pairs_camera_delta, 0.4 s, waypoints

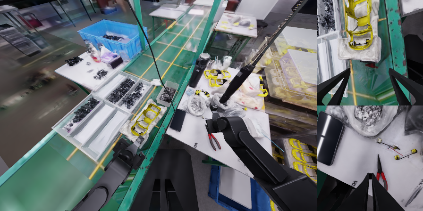R 293 126 522, -1 30 95, 100 -5 2, 7. L -132 216 456, 0 3 100, 79 62 -2, 93. Base. Camera 599, -1 -51 -86

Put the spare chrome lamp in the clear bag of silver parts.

R: position x=-32 y=-32 z=+12 rotation rx=+2.3 ry=-0.2 rz=-0.7 grip=-7 | L: position x=+0 y=+0 z=+0 rotation rx=+0.1 ry=-0.1 rz=+0.0 grip=+1 | base forward=+0 left=+0 turn_left=+0.1
